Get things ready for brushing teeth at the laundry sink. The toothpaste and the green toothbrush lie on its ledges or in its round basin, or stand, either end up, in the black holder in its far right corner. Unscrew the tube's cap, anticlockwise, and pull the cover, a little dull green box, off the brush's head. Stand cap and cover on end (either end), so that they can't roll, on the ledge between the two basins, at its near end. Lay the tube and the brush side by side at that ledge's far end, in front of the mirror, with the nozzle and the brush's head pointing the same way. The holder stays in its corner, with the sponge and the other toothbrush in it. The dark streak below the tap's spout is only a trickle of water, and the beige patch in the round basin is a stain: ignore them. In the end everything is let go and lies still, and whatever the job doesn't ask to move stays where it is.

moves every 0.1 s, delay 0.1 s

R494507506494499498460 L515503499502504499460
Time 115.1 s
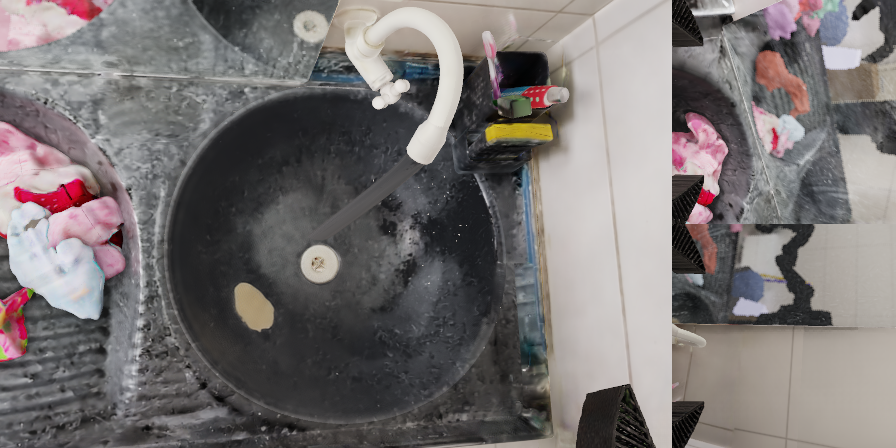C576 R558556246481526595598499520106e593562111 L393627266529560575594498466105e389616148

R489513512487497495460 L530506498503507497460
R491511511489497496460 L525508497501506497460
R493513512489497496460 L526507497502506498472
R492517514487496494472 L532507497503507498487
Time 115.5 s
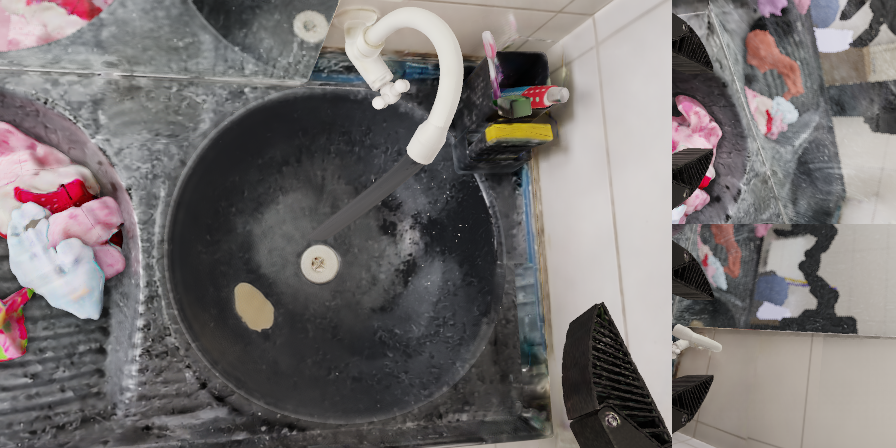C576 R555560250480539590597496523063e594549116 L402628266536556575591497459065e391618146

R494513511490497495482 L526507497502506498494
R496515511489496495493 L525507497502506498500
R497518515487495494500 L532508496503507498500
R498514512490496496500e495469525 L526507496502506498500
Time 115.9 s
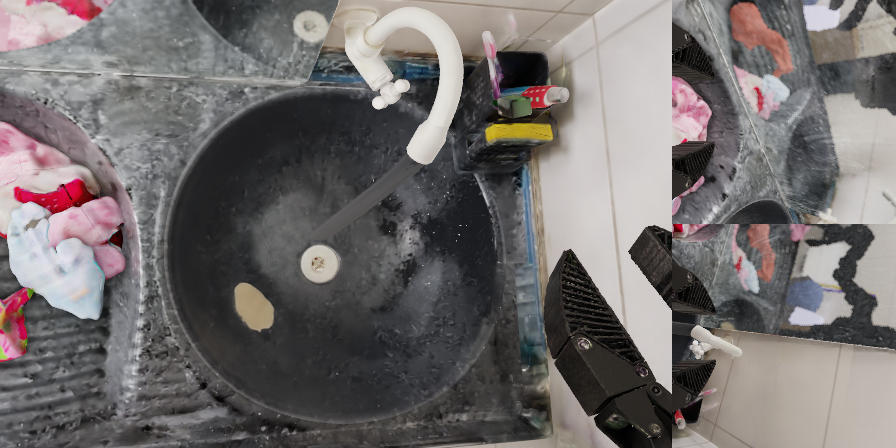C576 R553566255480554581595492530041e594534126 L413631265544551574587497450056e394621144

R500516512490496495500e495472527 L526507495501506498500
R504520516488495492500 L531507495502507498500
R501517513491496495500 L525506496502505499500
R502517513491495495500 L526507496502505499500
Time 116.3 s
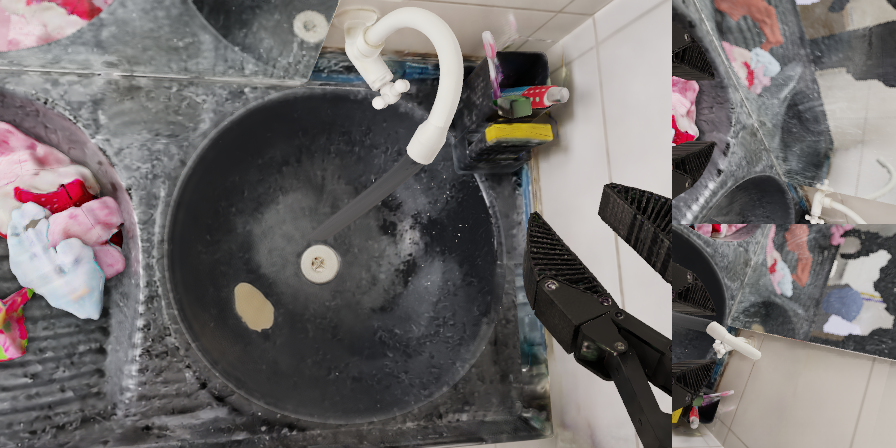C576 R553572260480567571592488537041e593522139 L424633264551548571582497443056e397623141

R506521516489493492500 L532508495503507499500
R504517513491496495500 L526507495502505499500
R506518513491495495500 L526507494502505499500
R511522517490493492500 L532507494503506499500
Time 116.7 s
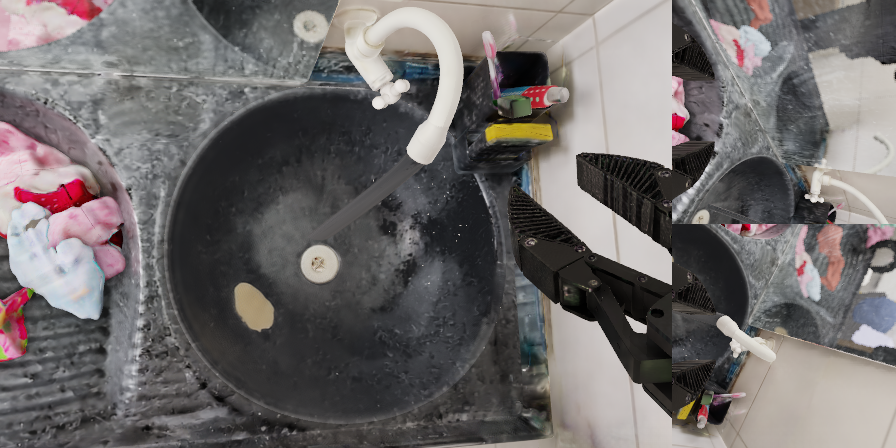C576 R555579266482577561588484545041e593514153 L435635263557545569578499437056e399624139

R507518513492495495500 L526506494501505499500
R508519513492495494500 L526506494502505499500
R513522517491493491500 L531507494503505500500
R510519513492495494500 L526507493501504499500e499495496
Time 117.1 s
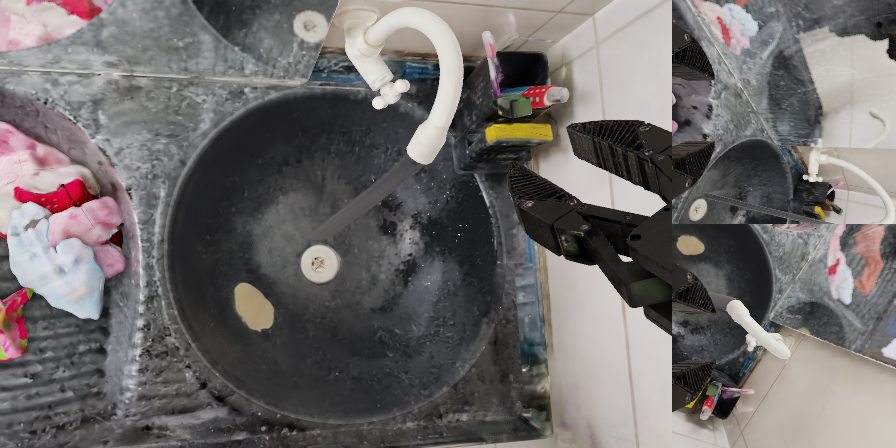C576 R559587273487585551581480555041e593510167 L446637262562542567573501432056e400624138

R511519513493494494500 L525506493502505499500e497494497
R516522516492492492500 L529508493503506500500
R512521513492494494500 L526507493502505500500
R513520513493495494500 L527506493502504500500
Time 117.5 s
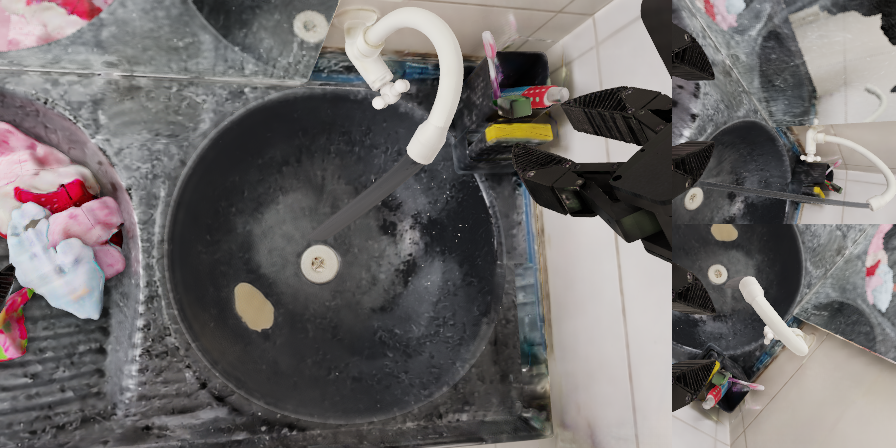C576 R565595279492591541573478565041e592509181 L456640260566539564568504427056e400623137

R518522516493493492500 L530506493502504500500
R516521513493494493500 L528505492502505500500
R515521514493493494500 L526505492503505501500
R518522517494492492500 L529506492503504501500
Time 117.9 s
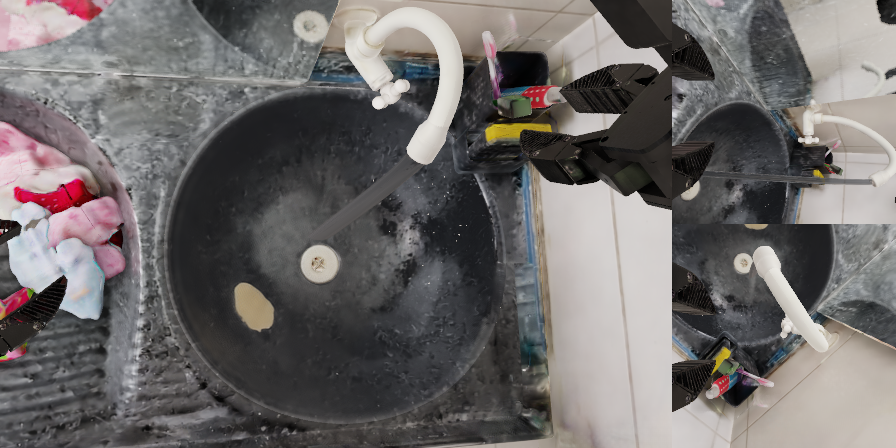C576 R571603285498595532564476574041e591510193 L466642259569537562564508424056e399623138

R517522514494494493500 L528505492502504500500e492496507
R518522513494493493500 L527504492502504500500e491496509
R522523515494492493500 L528506491502504501500
R520523513494493493500 L527505491502505501500
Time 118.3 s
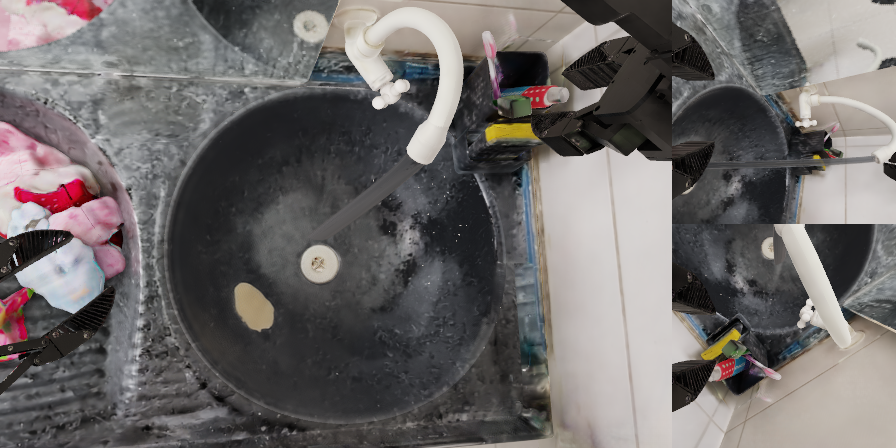C576 R579611292506597525552475582041e589513204 L477644257571536560561512421056e397622141

R521522514494493493500 L527504491503505501500
R522522515494492493500 L527504492503503501500
R522522513494494493500 L527504491502503500500
R513514507496497496500 L517502494501503500500
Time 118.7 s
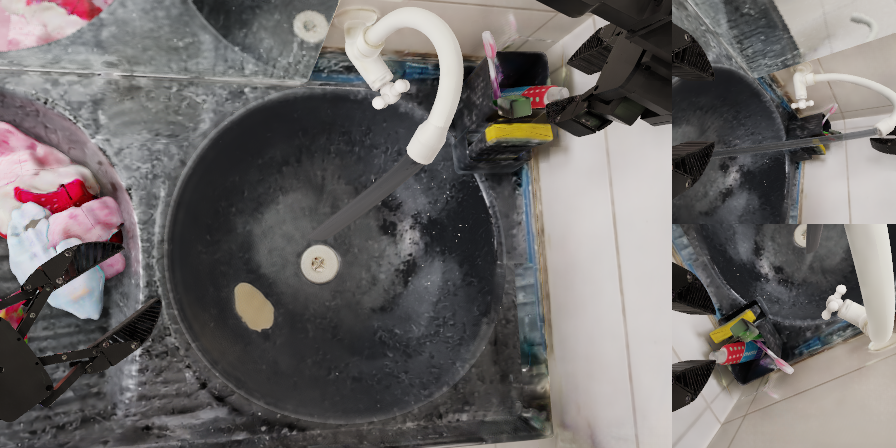C576 R587620298514597519539477589041e587517214 L488646254573535558557516419056e395624145

R510511506497497497500 L513502495501502500500e495499509
R512510508498496497500 L512503496502501501500e496500510
R512511506497496497500 L513503495501502501500
R509509505498497497500 L511502496501502501500
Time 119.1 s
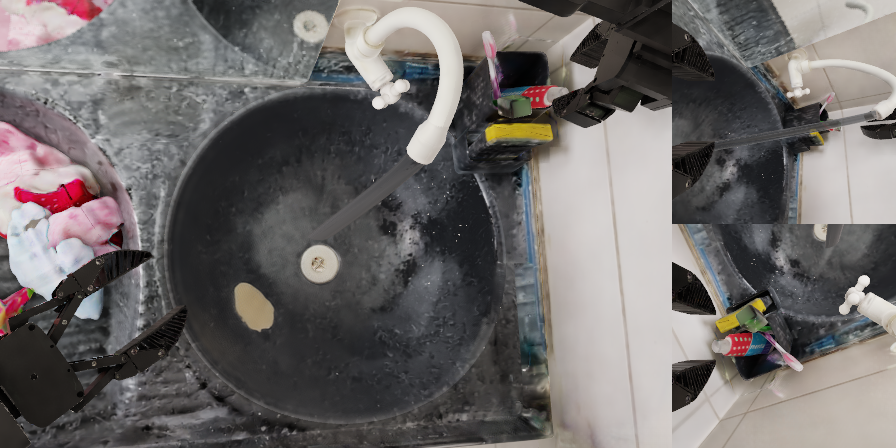C576 R592624302518597516533479592041e586520219 L493648253574535557554518418056e394624148

R507507504498498498500 L508501497
R506506504498498498500 L507501498
R506505503 L506501498
R504504502499499499500e506505503 L505500498501501500500
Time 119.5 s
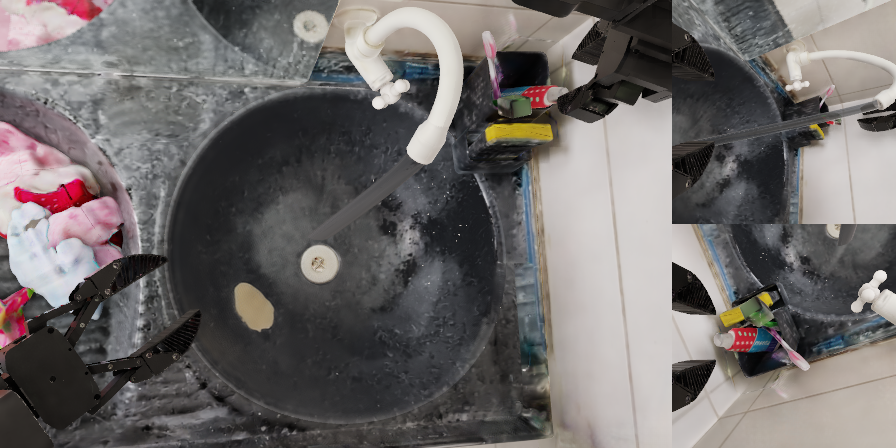C576 R595627303520597514529480593041e586522222 L496648252575535556553519418056e394626150

R504503502499499499500e506505503 L505500499
R502504502499499499500 L504500499
R503504502 L504501499e497498505
R502503502 L503500499e496498505
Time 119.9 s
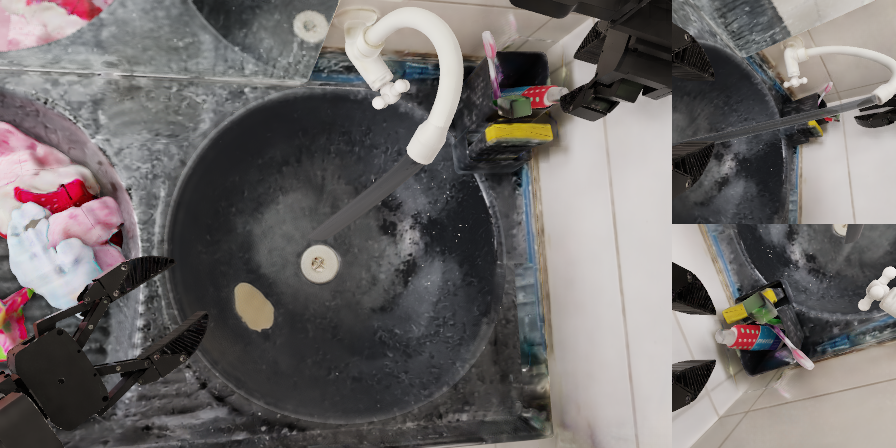C576 R596628304522597514528480594041e587523224 L498648251575535556553520417056e395626151

R502501501 L502500499
L500500499
hold
hold
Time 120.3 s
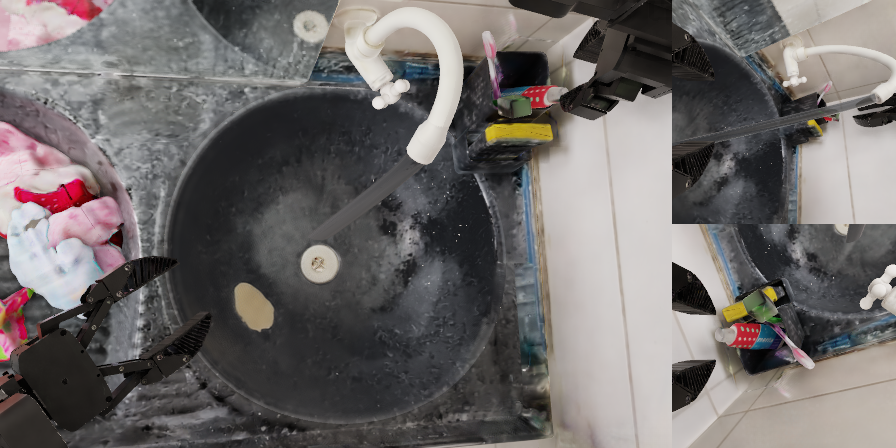C576 R597629305522597514527480594041e587524224 L498648251575535556553520417056e394626152

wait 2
R505514499501499500500
R509529498503500500500
R508525495
R505520498
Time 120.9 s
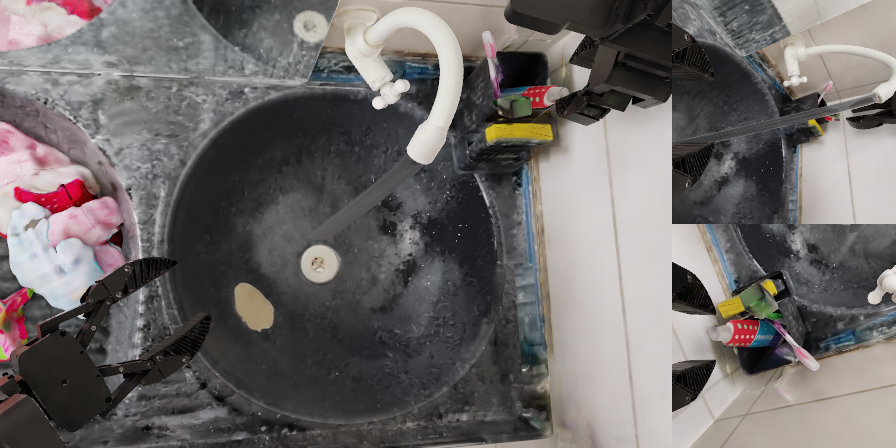C576 R599635305522596516527478594041e589526225 L498649251575535556553520417056e394626152

R505521504
R503519502
R502512501
R500504502501499500460
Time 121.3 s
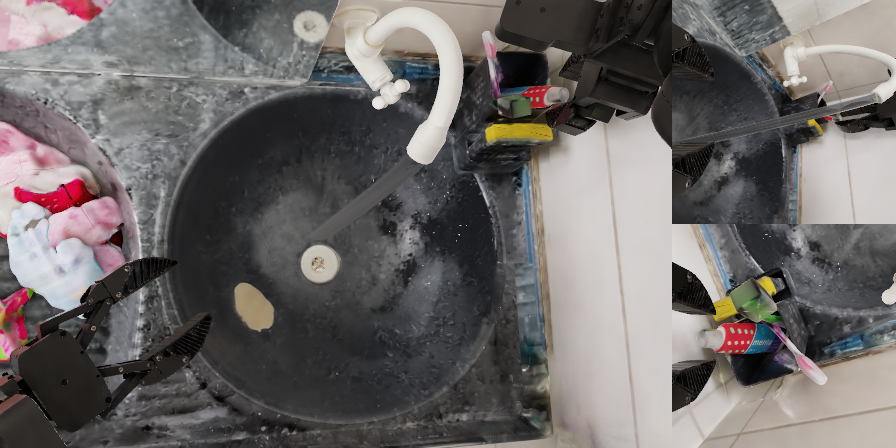C576 R601642305522596516527478594041e591529228 L498648251575535556553520417056e394625152

R500501501501499500460
R499500500500500500471
R500500500500500500483
R500500500500500500483
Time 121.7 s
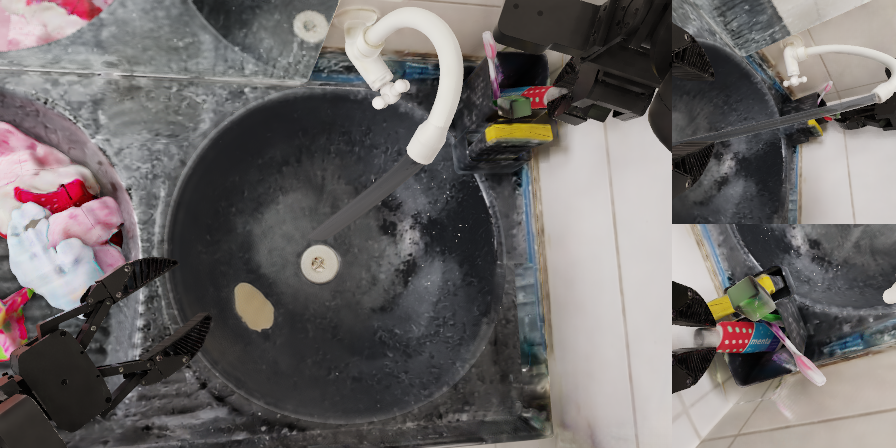C576 R601643306522596516527478594018e591529228 L498648251575535556553520417056e394625152

R500500500500500500483
R499483501
R499467502
R501453501
R504450497
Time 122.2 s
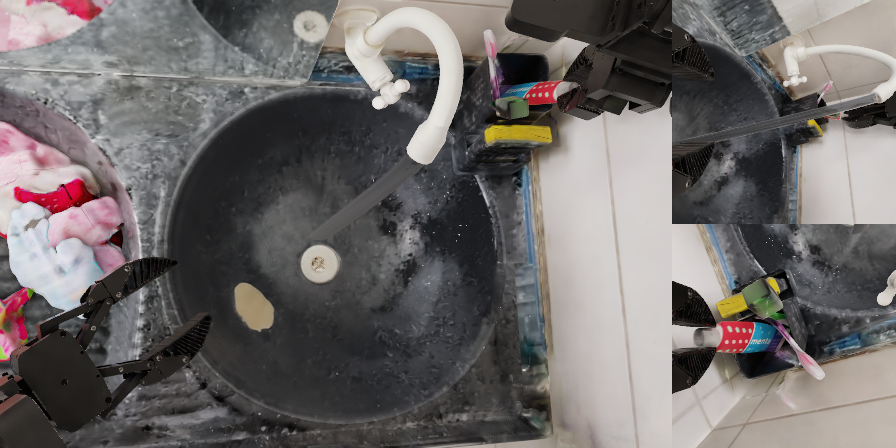C576 R601635305522596515527479594018e590526225 L498648251575535556553520417056e394625152

R506447494
R506447493
R503448489502502500490e491479472
R501450485502504500490e490480470
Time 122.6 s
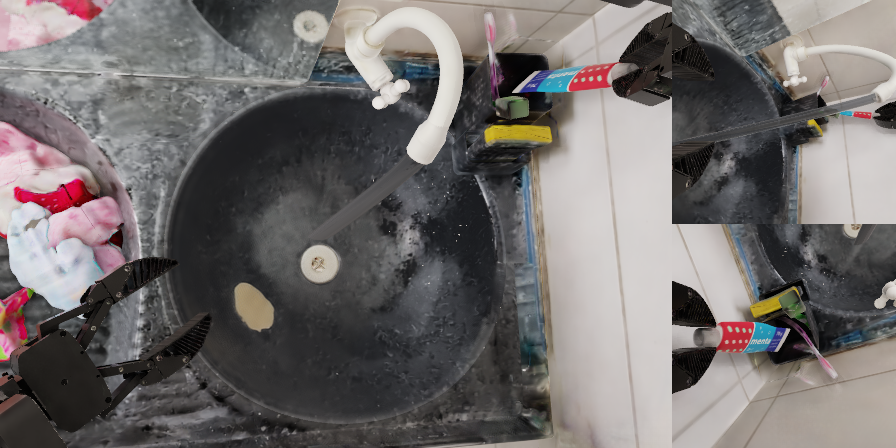C576 R602615302522596515527479594018e590518215 L498648251575535556553520417056e394625152

R495463479503506501490
R489475475504507501490
R486480472504507501490
R491486484503504500490
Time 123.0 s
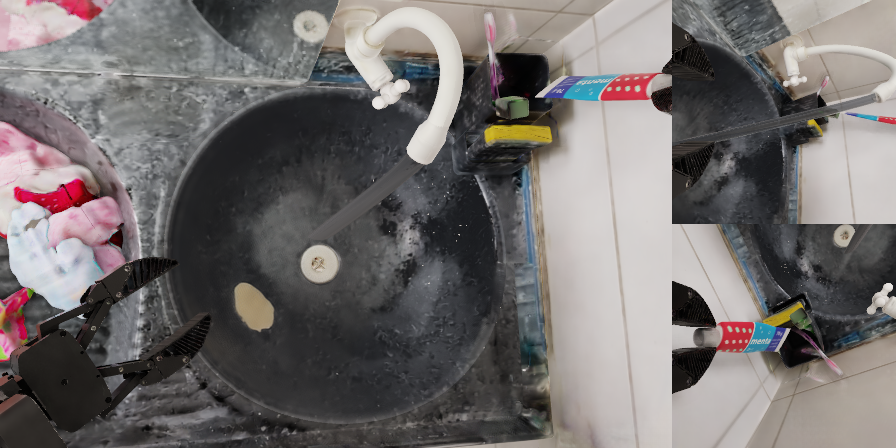C576 R600602292521596517537476590018e587512203 L498648251575535556553520417056e394625152

R488490485503501500490
R480492478503500501490
R476489475504499501490
R486492485e504498480
